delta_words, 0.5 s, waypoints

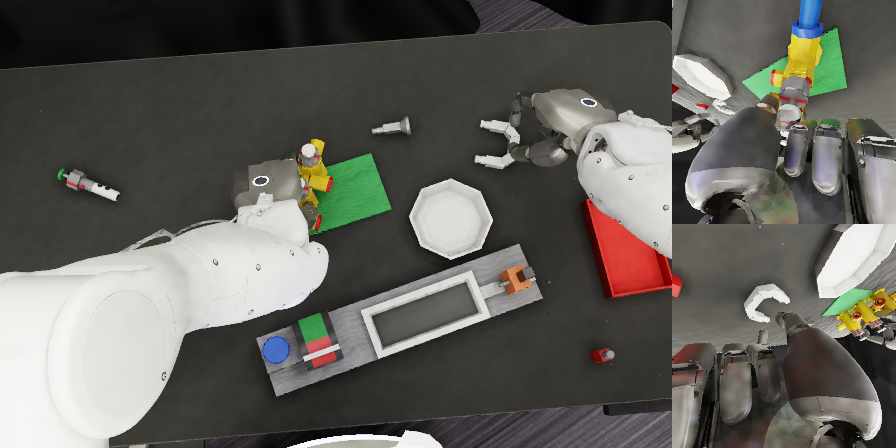R 266 897 365, -34 94 6, -19 -1 -98, 25, tips -48 -81 198, -46 -114 197, -28 -76 99, -8 -78 92, 10 -84 81. L -52 886 270, 15 98 11, -50 -2 87, 29, tips -44 81 199, -43 121 200, -19 77 101, 2 79 94, 19 86 84. Camera 956, 0 97 25, 100 0 0

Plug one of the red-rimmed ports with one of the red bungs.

R right 5 up 11 tipnear 1 tipright 3 close 1 L right 0 close 29t500500500i500500500
